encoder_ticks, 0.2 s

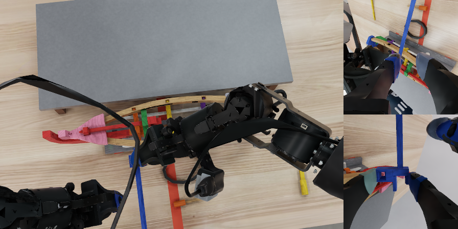R joints 42 28 -65 81 -73 1 64, 237 49 173, -18 80 -57, -22 53 82, 40. L joints -24 -74 57 119 63 -13 -40, 172 96 192, 5 -67 -74, -3 74 -67, 19. Camera 130 14 824, 26 -3 -97, -12 -99 0
2524,2370,1305,2975,1213,2056,2777,40,1779,1205,2695,3397,2768,1905,1588,19

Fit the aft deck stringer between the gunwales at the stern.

2581,2323,1270,2956,1187,2091,2831,28,1778,1205,2695,3397,2768,1905,1588,20
